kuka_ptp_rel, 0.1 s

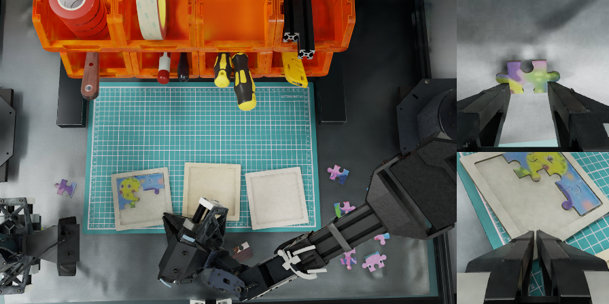R joints 34 45 -7 -73 57 101, -164 76 18, 52 67 -53, 85 -45 26, 0. L joints -53 -1 47 1 47 -56, -201 318 22, 3 3 -100, -100 -3 -3, 28. Camera -186 -10 790, 19 -3 -98, -2 -100 3

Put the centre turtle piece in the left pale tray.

L: PTP_REL {A1 2.19, A2 0.32, A3 -1.04, A4 0.35, A5 0.62, A6 1.54}
L: GRIP(24.0)
